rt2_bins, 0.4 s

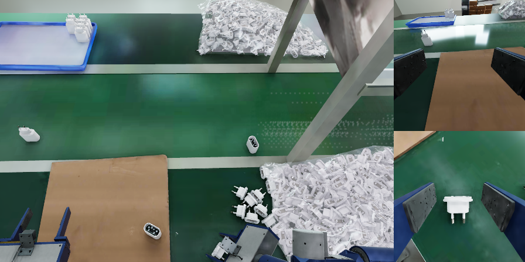R 312 -29 41, 32 43 -84, 79 -61 0, 59. L 389 408 139, 93 2 -37, 1 -100 -4, 86. Camera 200 57 842, 52 -4 -85, -4 -100 3

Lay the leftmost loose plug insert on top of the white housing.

0 129 130 118 129 129 129 80 128 128 128 128 128 128 0
